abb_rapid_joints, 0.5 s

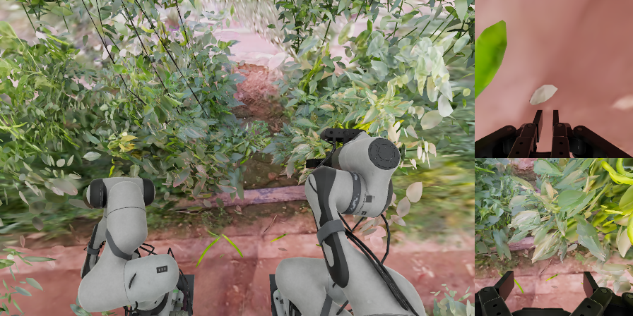R joints -5 -64 -8 -162 -1 125 -8, 344 -318 727, 45 2 -89, -3 -100 -4, 88. L joints 14 90 23 -125 8 209 67, 157 560 18, -18 28 -94, -86 -52 0, 17. Camera -126 -11 1509, 54 -2 -84, -1 -100 2
T_ROB_R: MoveAbsJ [-4.7,-63.5,-7.7,-161.9,-1.2,124.9,-8.2], vmax, fine, tool0;
T_ROB_R: g_MoveTo 88.4;
T_ROB_L: MoveAbsJ [14.1,89.5,22.6,-125.4,7.6,209.3,67.1], vmax, fine, tool0;
T_ROB_L: g_MoveTo 16.9;

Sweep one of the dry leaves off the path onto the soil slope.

T_ROB_L: MoveAbsJ [14.1,90.1,22.0,-124.6,5.7,209.2,68.5], vmax, fine, tool0;
T_ROB_L: g_MoveTo 16.6;
